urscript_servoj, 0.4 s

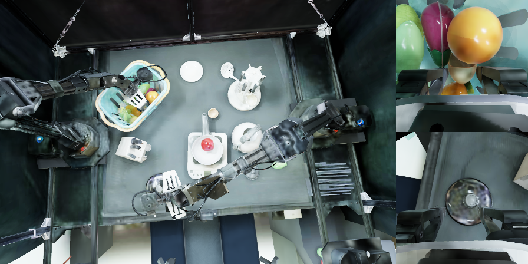R joints 23 48 -44 -14 60 19, -225 144 81, 2 47 -88, 98 15 10, 51. L joints 40 -5 50 -31 36 21, 128 219 31, -11 -34 -93, -73 -61 31, 38. Camera -213 21 964, 23 -1 -97, -8 -100 -1
servoj([0.4030, 0.8319, -0.7631, -0.2435, 1.0510, 0.3251]) # right
rq_move(52) # right
servoj([0.7022, -0.0916, 0.8809, -0.5327, 0.6297, 0.3709]) # left
rq_move(102) # left

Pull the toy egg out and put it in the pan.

servoj([0.3825, 0.7731, -0.6683, -0.2451, 0.9932, 0.2861]) # right
rq_move(48) # right
servoj([0.6971, -0.1491, 0.8748, -0.4931, 0.6838, 0.3156]) # left
rq_move(255) # left
